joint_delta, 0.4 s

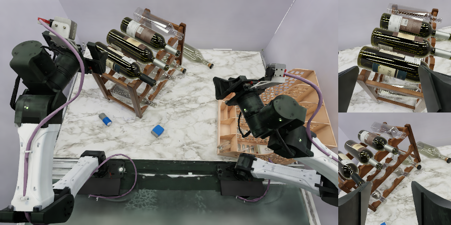R joints 64 38 56 -13 46 18, 205 -153 403, 95 29 6, 29 -88 -38, 61. L joints -1 50 74 -28 14 3, 285 263 430, 97 -25 -7, -25 -97 -4, 87. Camera -146 20 843, 47 -1 -88, 2 -100 2

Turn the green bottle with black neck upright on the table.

R597632362812698771499 L552593599367676805500
